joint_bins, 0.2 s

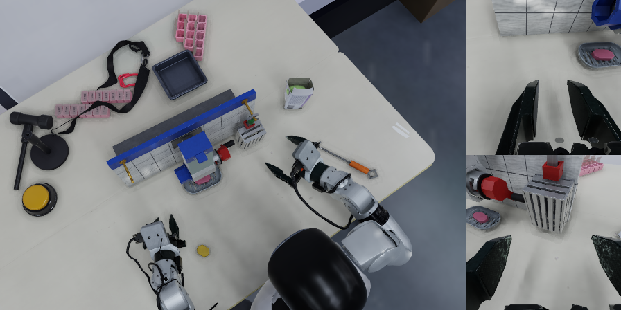R joints 11 -26 -11 -42 30 43 8, 277 -174 83, 90 28 -34, 29 -96 -2, 82. L joints -8 27 7 -27 -27 58 -18, 312 144 46, 76 -42 -50, -39 -90 17, 30. Camera 80 115 1139, 23 -17 -96, -59 -81 0

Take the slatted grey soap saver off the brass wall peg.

95 178 168 119 105 164 44 255 101 77 122 122 132 169 183 95
